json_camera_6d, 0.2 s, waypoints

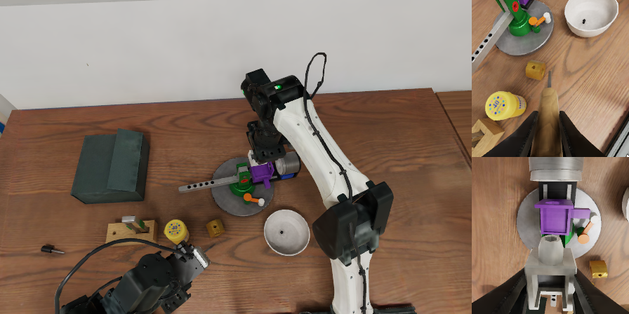R 63 -5 713, -8 44 90, 25 88 -41, 35. L -101 229 591, 42 -8 91, 63 75 -22, 18. Camera 819, -1 -48 -88
{"right": {"position": [0.063, -0.005, 0.713], "rotation": [0.964, -0.195, 0.182, 0.254, 0.877, -0.407], "gripper": 0.035}, "left": {"position": [-0.101, 0.229, 0.591], "rotation": [0.657, -0.662, -0.360, 0.628, 0.745, -0.224], "gripper": 0.018}}

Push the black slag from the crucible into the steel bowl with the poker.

{"right": {"position": [0.066, 0.002, 0.739], "rotation": [0.971, -0.199, 0.129, 0.237, 0.850, -0.470], "gripper": 0.024}, "left": {"position": [-0.125, 0.219, 0.578], "rotation": [0.700, -0.651, -0.295, 0.624, 0.758, -0.191], "gripper": 0.004}}
